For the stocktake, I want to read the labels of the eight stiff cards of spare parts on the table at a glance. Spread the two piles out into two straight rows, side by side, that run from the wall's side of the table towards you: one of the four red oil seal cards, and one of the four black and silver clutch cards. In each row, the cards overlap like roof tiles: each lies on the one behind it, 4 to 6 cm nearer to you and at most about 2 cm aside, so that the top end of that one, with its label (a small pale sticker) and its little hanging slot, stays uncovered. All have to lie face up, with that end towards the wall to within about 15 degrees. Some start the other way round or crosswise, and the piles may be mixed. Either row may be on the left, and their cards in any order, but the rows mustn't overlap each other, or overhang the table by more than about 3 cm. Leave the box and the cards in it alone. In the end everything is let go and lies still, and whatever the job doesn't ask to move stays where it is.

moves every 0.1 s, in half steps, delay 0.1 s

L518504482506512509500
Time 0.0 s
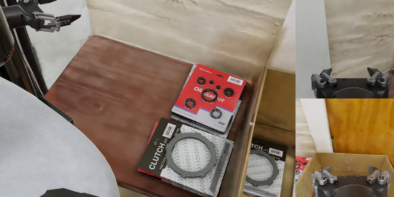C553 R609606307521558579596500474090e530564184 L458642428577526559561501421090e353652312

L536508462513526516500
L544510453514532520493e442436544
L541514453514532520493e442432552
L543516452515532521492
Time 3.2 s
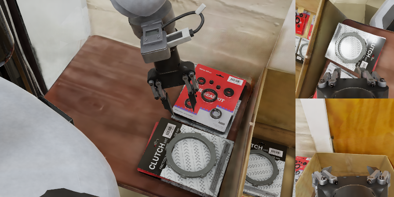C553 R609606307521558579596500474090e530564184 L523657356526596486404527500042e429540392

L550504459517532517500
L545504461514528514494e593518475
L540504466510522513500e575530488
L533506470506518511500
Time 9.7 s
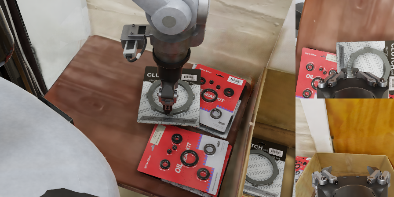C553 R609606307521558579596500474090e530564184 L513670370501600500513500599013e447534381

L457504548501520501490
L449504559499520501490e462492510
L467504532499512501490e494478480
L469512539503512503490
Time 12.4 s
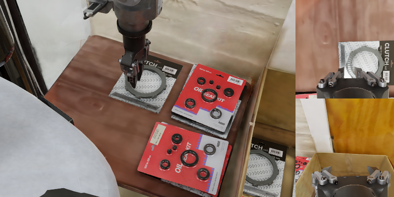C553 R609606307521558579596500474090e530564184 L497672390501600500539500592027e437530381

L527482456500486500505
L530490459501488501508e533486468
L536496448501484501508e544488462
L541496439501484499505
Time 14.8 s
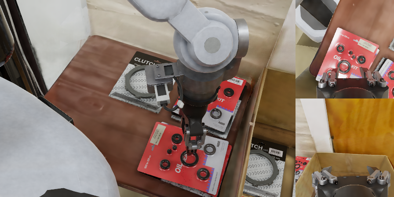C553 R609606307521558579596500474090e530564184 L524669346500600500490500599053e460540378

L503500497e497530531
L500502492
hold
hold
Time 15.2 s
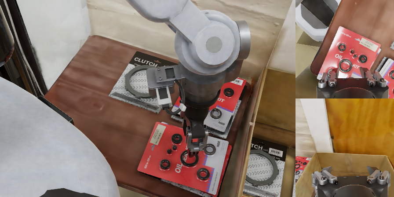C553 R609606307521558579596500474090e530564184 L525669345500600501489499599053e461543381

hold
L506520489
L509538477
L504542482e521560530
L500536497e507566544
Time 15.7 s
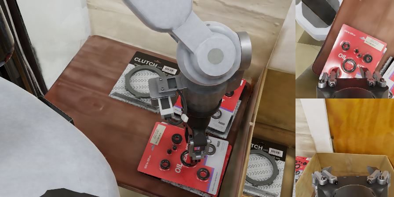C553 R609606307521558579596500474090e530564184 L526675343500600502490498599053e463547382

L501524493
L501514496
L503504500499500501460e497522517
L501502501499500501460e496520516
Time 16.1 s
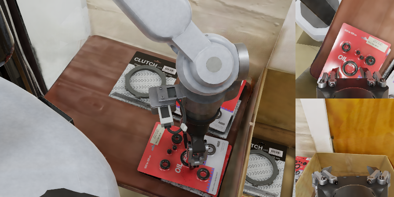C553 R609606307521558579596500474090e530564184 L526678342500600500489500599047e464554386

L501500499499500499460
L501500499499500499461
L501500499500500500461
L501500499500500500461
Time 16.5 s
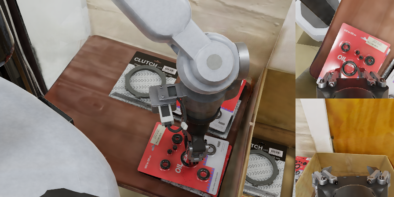C553 R609606307521558579596500474090e530564184 L526678342500600500489500599039e463556388

L500472500
L500440500
L506452503
L504482504e491502508
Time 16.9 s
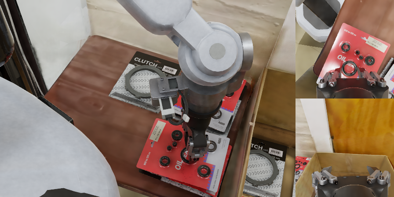C553 R609606307521558579596500474090e530564184 L526672342500600499489501599039e462553387

Le497514511
hold
hold
hold
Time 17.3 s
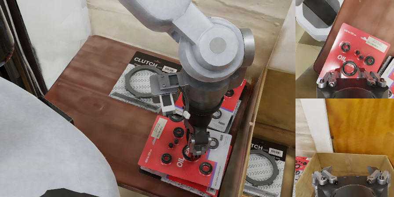C553 R609606307521558579596500474090e530564184 L526671342500600500489500599039e460550387

hold
L484500518500516500490
L467500538500532500490
L456500549500534500490
L446496573507536501490e471386422
L454498565507524501490e472442463
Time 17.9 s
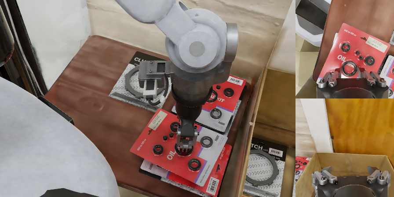C553 R609606307521558579596500474090e530564184 L520671350501600499514501599039e456540382

L456502552504520501490
L455502551500528500490
L462500544501522501490
L462500544501522501490e469486503
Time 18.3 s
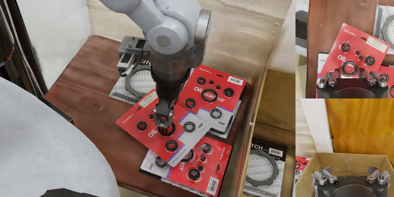C553 R609606307521558579596500474090e530564184 L512671360501600500530500595039e449534380

L456502549500530500490e462486504
L462502547500520500490
L462502544501520501490
L459502549500528500490e472478489
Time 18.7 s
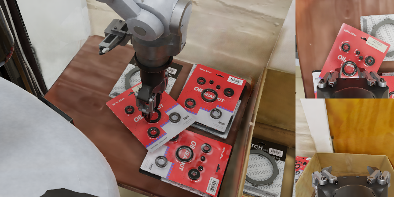C553 R609606307521558579596500474090e530564184 L504671368500600501549499587039e442532381

L463500542500522500490e482474479
L459500549504522501490
L455502551503530500490
L463502542500522500490
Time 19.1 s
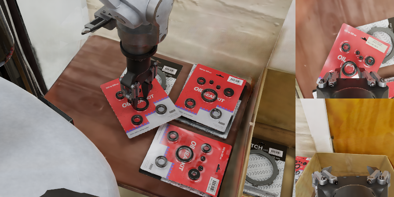C553 R609606307521558579596500474090e530564184 L496671378501600501565498576039e437529380

L463500542500520500490
L457500551500528500490
L462500544501522501490
L462502544501522501490
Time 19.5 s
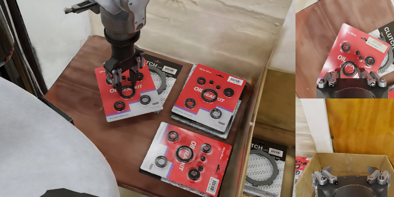C553 R609606307521558579596500474090e530564184 L489672387501600501577499564039e430528382

L457502551500528500490e458504514
L462500544500520500490e460506514
L466500542500520500490
L460500551501530499490
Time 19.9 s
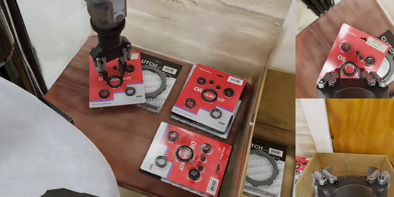C553 R609606307521558579596500474090e530564184 L482672394501600501587499550039e424529383

L464500547501522499490
L463500545501520501490
L459502552501528501490
L463502545500522500490
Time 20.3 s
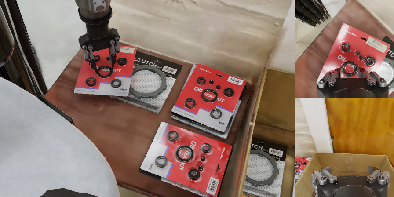C553 R609606307521558579596500474090e530564184 L474672404501600501596499529039e418529384

L464512544500522500490
L460520551503532500490
L470518535503520500490
L479522521500512500490
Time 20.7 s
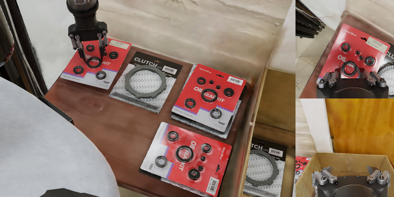C553 R609606307521558579596500474090e530564184 L468675412501600502599499513039e414531386

L482530521500516500490e524506507
L482534518500510500490e535504504
L484528513
L491520506
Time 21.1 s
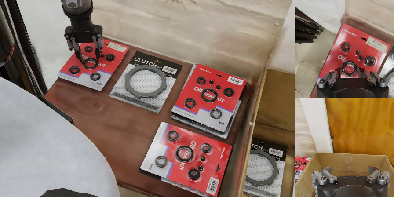C553 R609606307521558579596500474090e530564184 L465680415502600502600498504039e418532387

L496516504e531500497
L500508503500500500514e528496494
L494504503500500503513
L497502503500500500512
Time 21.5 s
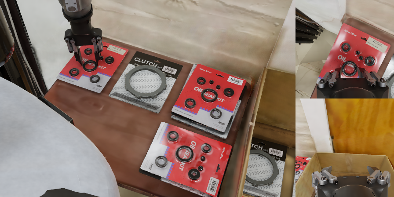C553 R609606307521558579596500474090e530564184 L464682416502600502600498504048e421532387

hold
hold
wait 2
L499458499497500503500
L499414496493500504500
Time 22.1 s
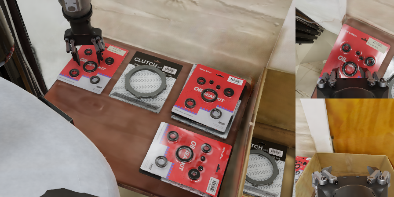C553 R609606307521558579596500474090e530564184 L464681415501600501600499504052e421532386

L507430507
L506474511
hold
hold
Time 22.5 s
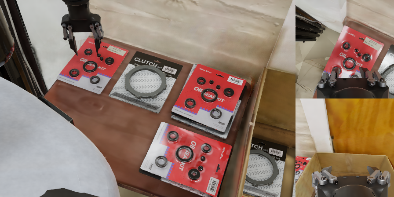C553 R609606307521558579596500474090e530564184 L464672416500600499600500504052e418527381

hold
L517496483501482501500
L533494465501466501500
L547494448500468500500
L548496444500470500500
L536498459500480500500
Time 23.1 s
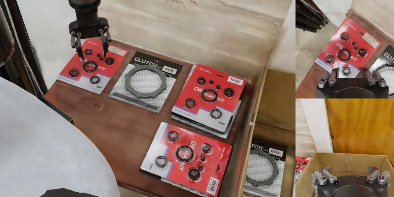C553 R609606307521558579596500474090e530564184 L471671409500600500596500527052e423525379

L536500459500480500500
L544502451500472500500e514504503
L538502453500480500500e506508509
L538502453499480499500
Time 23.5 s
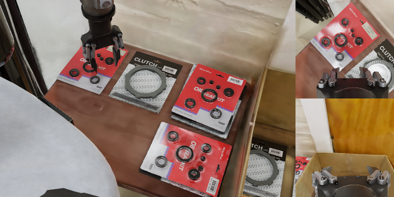C553 R609606307521558579596500474090e530564184 L479671399500600500589500545052e428525378

L544500448500472500500
L538500456500480500500
L538502453500480500500e510514516
L543502449500472500500e510520521
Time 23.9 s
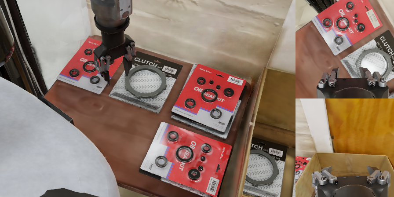C553 R609606307521558579596500474090e530564184 L486671392500600501581500559052e431526378

L541500451497480500500
L540500455499478499500
L548500452501472499500e530512504
L537500458500480500500
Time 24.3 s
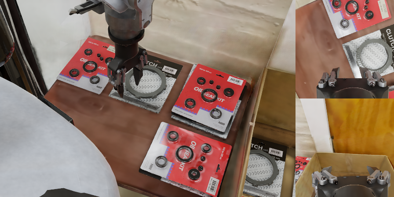C553 R609606307521558579596500474090e530564184 L493671383500600500567500574052e434528380

L540502455500480500500
L545502452500472500500
L540500458500480500500
L540500461500478500500e545494472
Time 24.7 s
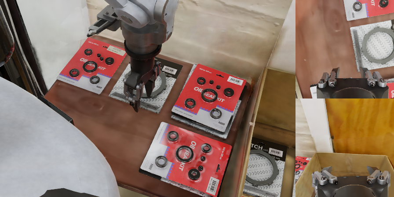C553 R609606307521558579596500474090e530564184 L501671374500600500553500585052e441530380

L547500451500472500500e555492462
L538498462503480500500
L540498463501480499500
L544500453501472499500
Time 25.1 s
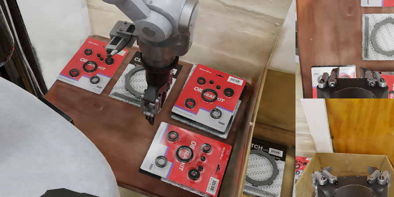C553 R609606307521558579596500474090e530564184 L509671365500600500536500593052e449529374

L538500459501478499500
L537498461501480501500
L541498462500476500500e524524513
L541500456499480499500
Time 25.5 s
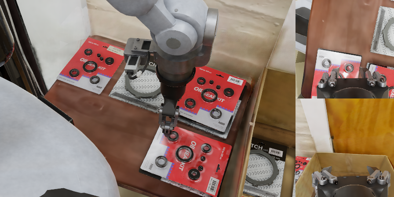C553 R609606307521558579596500474090e530564184 L518671356500600501516499599052e457530370

L521500473499490499500
L518498479500492500500e508520517
L520500477500488500500e510526524
L521500473499490499500
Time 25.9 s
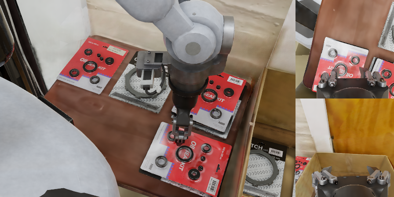C553 R609606307521558579596500474090e530564184 L521671352500600501508499600052e459534373

L517500480499492499500
L513500484500494500500e507520516
L513500484500494500500e507524521
L513500482497494500500
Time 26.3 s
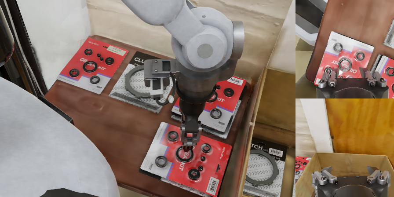C553 R609606307521558579596500474090e530564184 L524671348500600501501499600052e461538375

L513500484499494499500
L511500489500494500500e506522517
L506500492e501520518
L503500492
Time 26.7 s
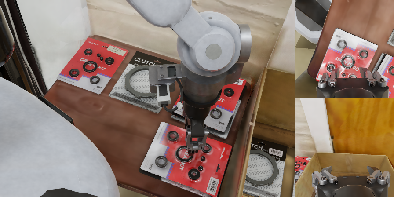C553 R609606307521558579596500474090e530564184 L526671347500600501497499600052e462541377

L501498496
hold
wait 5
L492520500
L483542500
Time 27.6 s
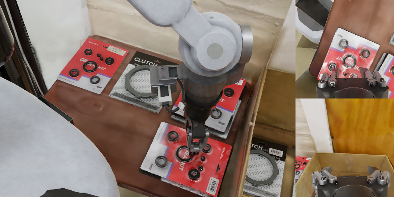C553 R609606307521558579596500474090e530564184 L527672346501600500497500600052e462543380

L482546501e500550542
L489538500e497556545
L497524494
L500514494
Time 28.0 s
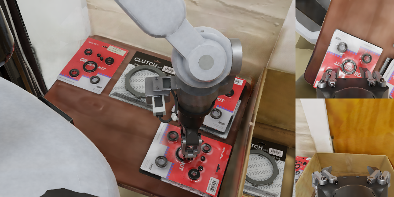C553 R609606307521558579596500474090e530564184 L524679346500600500497500600052e463550384

L501506501499500499460
L501502501499500499460e494514514
L500502500500500500460e494512511
L499502499500500500461
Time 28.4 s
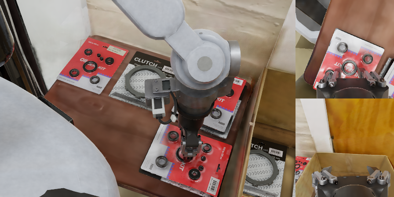C553 R609606307521558579596500474090e530564184 L524680346500600500497500600040e463552386

L499500499500500500461
L499500499500500500461
L500482500
L500464500
L503450503
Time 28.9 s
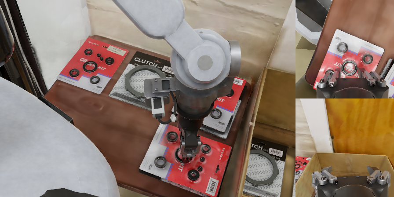C553 R609606307521558579596500474090e530564184 L524677345500600499497501600040e461551386

L504448504e473488510
L504468504e482500513
L504490499
hold
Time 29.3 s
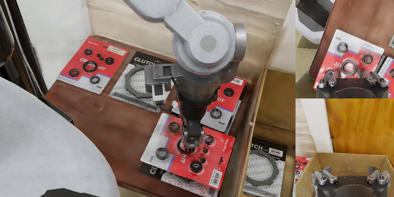C553 R609606307521558579596500474090e530564184 L524671346500600500497500600040e458548387

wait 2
L484498515500484500490
L469498531501468499490
L452498551503464500490
L443498554501466501490e435504537
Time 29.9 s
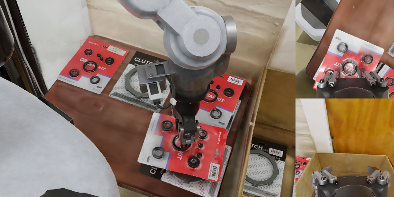C553 R609606307521558579596500474090e530564184 L519671350501600500479500598040e453547389

L462500535501478501490e452516537
L465502527499478499490
L453500535499472499490
L460500537501478501490
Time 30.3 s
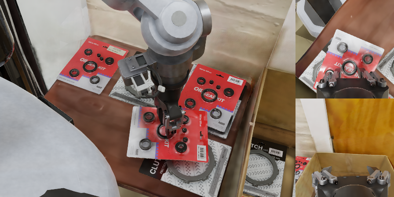C553 R609606307521558579596500474090e530564184 L512671357501600500464500593040e444548394

L460500534501478501490
L453500544501470499490e439502518
L462500538501476499490e449504517
L459500532500478500490
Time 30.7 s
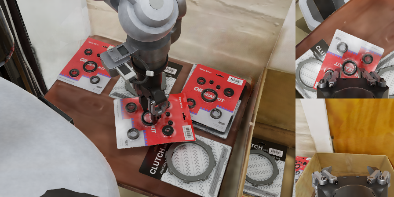C553 R609606307521558579596500474090e530564184 L504671365501600501447500585040e433547397

L452498542501472501490
L460500537501476501490
L463500534500476500490
L452500542500470500490
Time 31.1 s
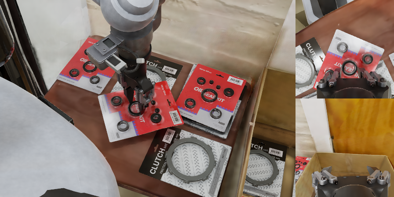C553 R609606307521558579596500474090e530564184 L496671371501600501434500575040e424547398

L460500537500478500490
L460500534500478500490
L453498544500470500490
L462500535501476501490
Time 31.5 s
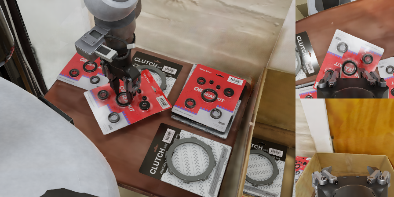C553 R609606307521558579596500474090e530564184 L488671379501600501421500561040e413548399

L463500534500478500490
L452500542501470499490
L460500537501476499490
L460500531500478500490
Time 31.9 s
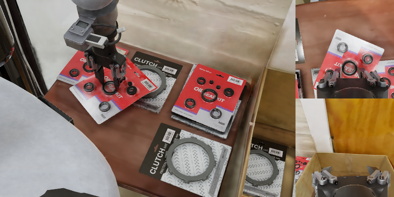C553 R609606307521558579596500474090e530564184 L479671387502600502410500544040e400550398

L453498541500470500490
L463500534500476500490
L463502534500476500490
L453504544500470500490
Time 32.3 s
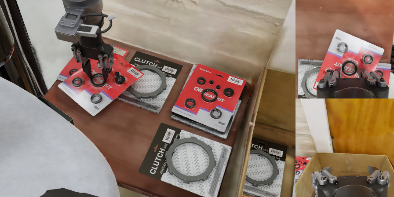C553 R609606307521558579596500474090e530564184 L471671394501600502404501528040e391553397

L462504535500476500490
L467510532500476500490e459526496
L462520535501468499490
L463530534500470500490
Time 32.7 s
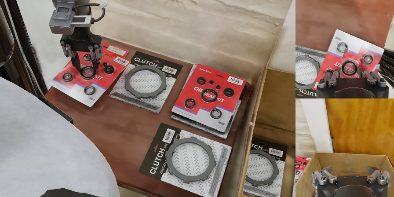C553 R609606307521558579596500474090e530564184 L465672400501600503401501511040e383557396

L472532523500480500490
L484528515500490500490
L487526507
L493520504
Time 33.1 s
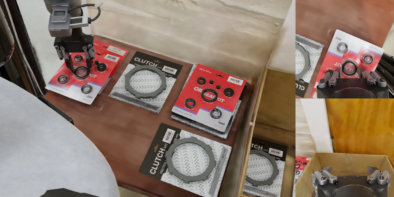C553 R609606307521558579596500474090e530564184 L460678404501600503400501499040e379561396

L496514501
L497508500500500500514
L497504503500500500513
L497502503500500500511
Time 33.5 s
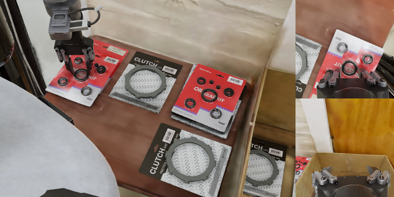C553 R609606307521558579596500474090e530564184 L460680405501600503400502499044e379562397

hold
hold
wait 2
L499456499499500501500
L499414496494500503500
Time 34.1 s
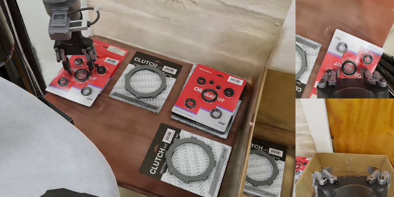C553 R609606307521558579596500474090e530564184 L458678404500600501400500499051e378561396

L508432503
L508474509
hold
hold
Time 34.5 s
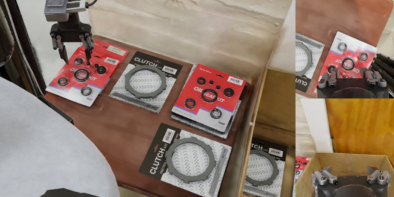C553 R609606307521558579596500474090e530564184 L459670404500600501400500499051e377559394

L523498483500514500495
L544498468500530500495
L555500456500534500491
L557502455500532500494
L545502463500524500500
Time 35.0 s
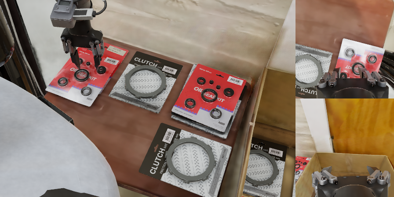C553 R609606307521558579596500474090e530564184 L468670398501600500401501517044e385555396

L547502465500524500494
L554504458500528500494
L548504463501524501500
L548504463501524501493
